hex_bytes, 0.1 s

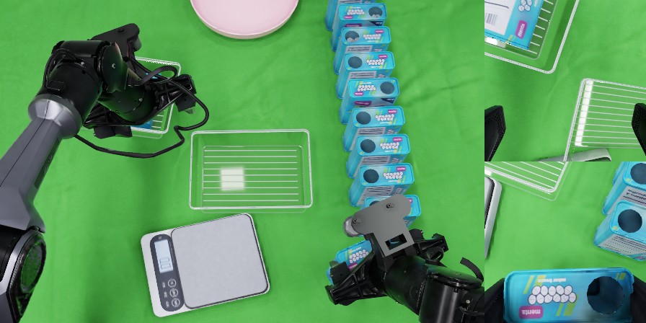R 166 819 205, -22 86 45, 91 1 42, 81. L -129 816 415, 21 96 19, 94 -25 21, 95. Camera 948, 0 92 39, 100 0 0

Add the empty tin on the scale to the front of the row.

80D8988497808158D24178867628C886085690B0EE
